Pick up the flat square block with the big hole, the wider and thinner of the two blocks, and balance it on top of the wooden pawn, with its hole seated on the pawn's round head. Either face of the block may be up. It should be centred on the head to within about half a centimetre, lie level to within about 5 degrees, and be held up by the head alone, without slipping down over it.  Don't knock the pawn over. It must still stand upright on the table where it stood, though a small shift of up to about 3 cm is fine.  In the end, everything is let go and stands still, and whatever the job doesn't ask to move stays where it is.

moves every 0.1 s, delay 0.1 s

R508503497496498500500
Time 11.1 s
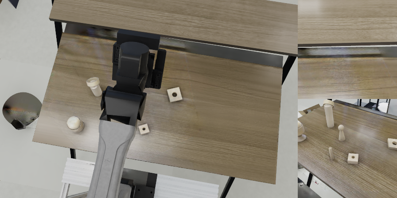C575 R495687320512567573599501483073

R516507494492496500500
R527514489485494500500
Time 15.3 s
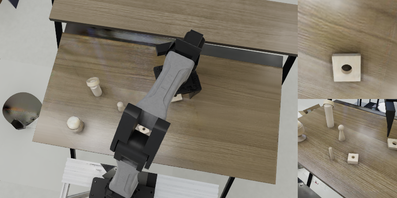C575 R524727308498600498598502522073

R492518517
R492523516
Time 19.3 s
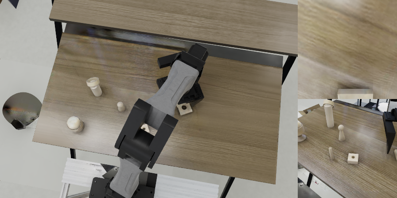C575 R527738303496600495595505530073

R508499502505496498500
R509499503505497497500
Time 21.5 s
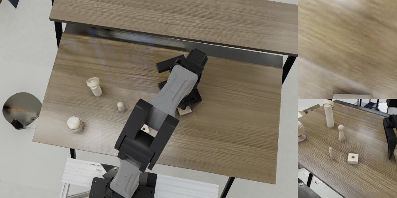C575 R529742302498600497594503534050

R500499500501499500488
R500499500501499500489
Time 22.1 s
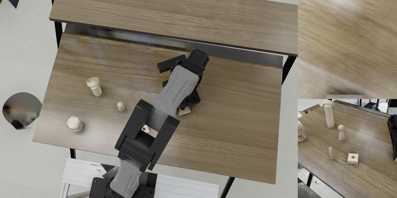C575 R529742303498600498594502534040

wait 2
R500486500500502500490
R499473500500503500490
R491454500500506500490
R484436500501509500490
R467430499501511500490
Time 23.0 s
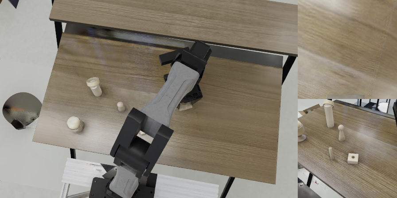C575 R527729305501600503596498528040

R439466489495510503490
R446475488495511503490
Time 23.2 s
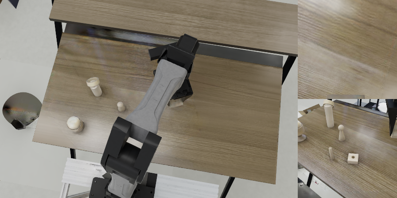C575 R519722305501600503596499526040

R448481487496512502490
R447484486496512502490
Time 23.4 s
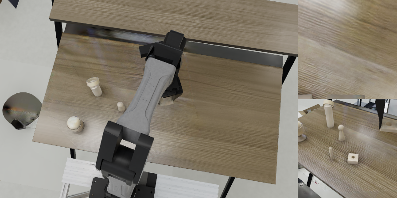C575 R511720305500600502597499523040

R447487485496512502490
R448489486495511502490
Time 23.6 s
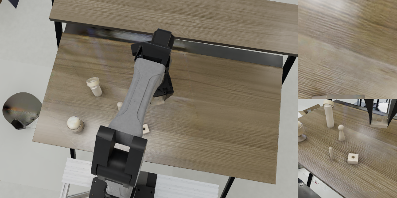C575 R504719305500600502598499520040

R453491486496511501490
R458492486496510501490
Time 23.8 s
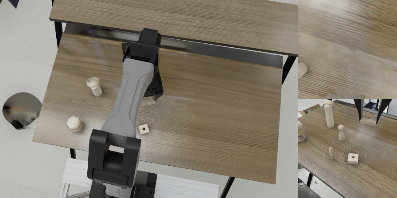C575 R497719305500600502599500517040

R464492485496510501490
R474491487497509501490
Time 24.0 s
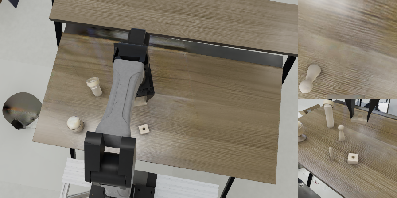C575 R491719305500600501599500514040

R478491487497507500490
R480491488497506500490
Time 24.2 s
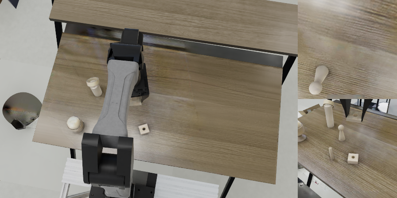C575 R488719305500600501599500511040

R481491488497505500490
R482492488497504500490
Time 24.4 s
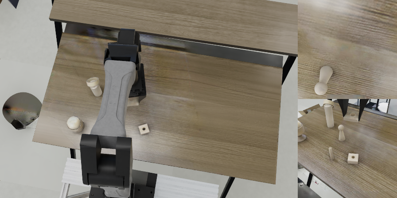C575 R486719304500600501600500510040

R484492488497504500490
R484492488497504500490
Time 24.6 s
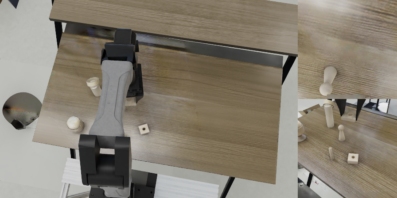C575 R484719304500600501600500508040

R484491489497504500490
R486491489498503500490
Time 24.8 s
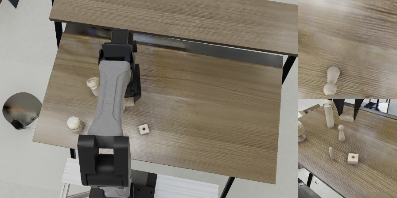C575 R483719304500600501600500507040

R489491489498503500490
R492491489497503500490
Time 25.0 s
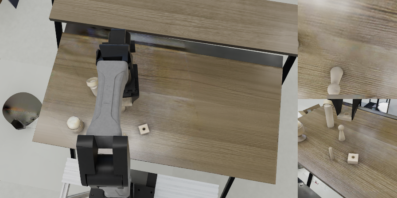C575 R481719304500600501600500507040

R494491490498502500490
R494492490
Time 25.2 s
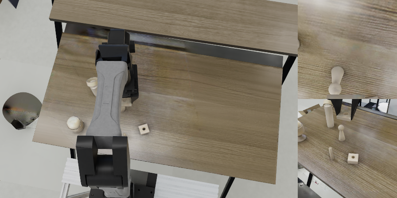C575 R481719304500600501600500506039

R494492490
R495492490
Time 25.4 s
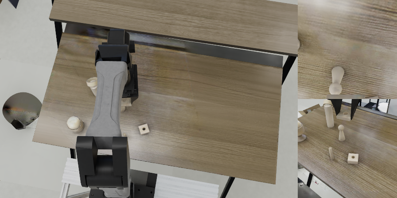C575 R481718304500600501600500506039

R497494492
R499497494
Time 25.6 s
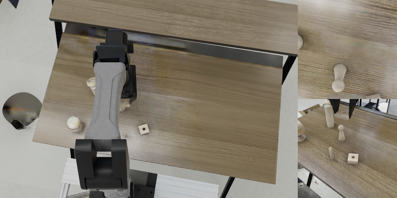C575 R480717303500600500600500505039

R500499498
hold
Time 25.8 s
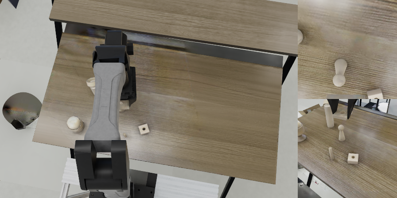C575 R480717301500600498600501505039

R500499502
R500499503
R500500503
R500500503
R500499502
hold
R496502503
R492505505
R491510505
